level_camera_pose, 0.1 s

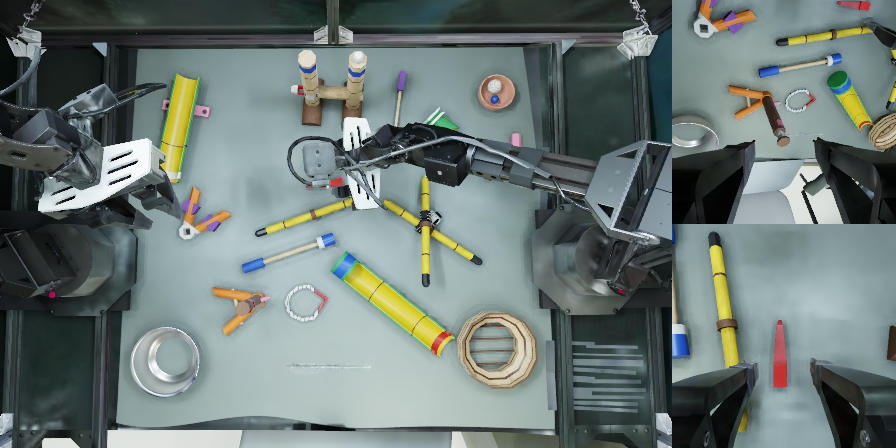R -2 805 146, -50 86 -6, -12 0 99, 41. L -224 572 51, 36 90 -26, 92 -29 26, 40. Camera 854, 0 100 7, 100 0 0
R500701287450586494488500599041 L444643263536590474592471526040

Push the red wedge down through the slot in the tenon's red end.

R499702286450586493488500599042
